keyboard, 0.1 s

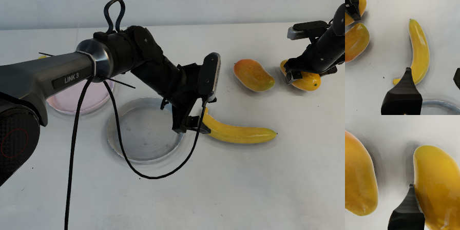R 311 536 545, -10 95 30, 98 3 20, 61. L 53 468 376, 60 80 4, -23 23 -95, 66. Camera 564, -3 78 62, 100 4 0

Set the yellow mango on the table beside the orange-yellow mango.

R> d1 f2 w1 x41 L> d3 f1
